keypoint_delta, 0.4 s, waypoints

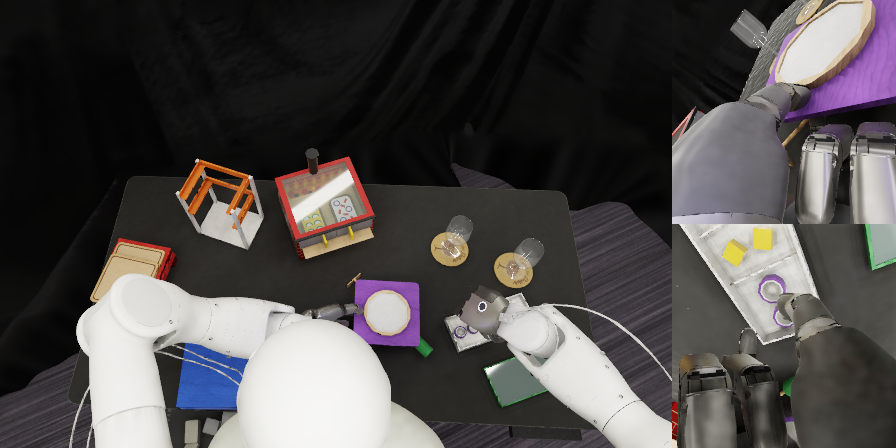R 307 1106 322, 21 96 17, 62 1 -78, 33, tips -50 -76 200, -47 -117 197, -28 -76 99, -8 -78 93, 10 -84 81. L 49 1087 342, 97 7 22, -7 100 -1, 4, tips -37 93 193, -37 104 193, -19 77 101, 2 79 94, 20 86 84. Camera 1165, -1 89 46, 100 1 0

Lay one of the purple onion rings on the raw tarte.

R517509504458507480484506494t500500500 L500500500501495500500504500t500499500i500501500
